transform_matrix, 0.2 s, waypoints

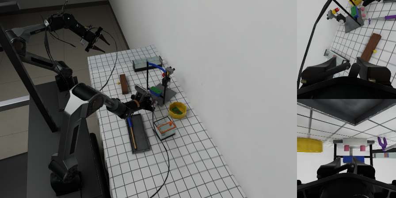R 421 10 67, 76 50 -41, -55 84 -1, 27. L 245 288 245, 72 -21 -67, -69 -37 -62, 40. Camera 199 -694 836, 20 67 -72, 96 -28 0
right matrix: -0.341 -0.549 0.763 0.421 -0.233 0.836 0.497 0.010 -0.911 -0.008 -0.413 0.067; gripper: 0.027
left matrix: 0.121 -0.686 0.717 0.245 -0.904 -0.375 -0.206 0.288 0.410 -0.624 -0.666 0.245; gripper: 0.040

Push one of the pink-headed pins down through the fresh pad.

right matrix: -0.339 -0.550 0.763 0.429 -0.231 0.835 0.499 0.015 -0.912 -0.008 -0.410 0.054
left gripper: 0.041
